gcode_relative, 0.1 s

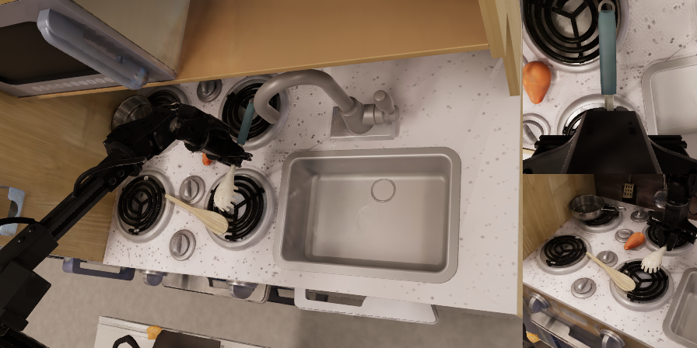R 343 -84 144, 2 0 -100, -20 -98 0, 10. Camera 139 -503 767, 24 49 -84, 11 -87 -48

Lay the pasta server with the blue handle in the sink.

G91 G1 X-7.3 Y-26.0 Z-2.4 A-0.3 B-0.2 C-9.1 S0.0
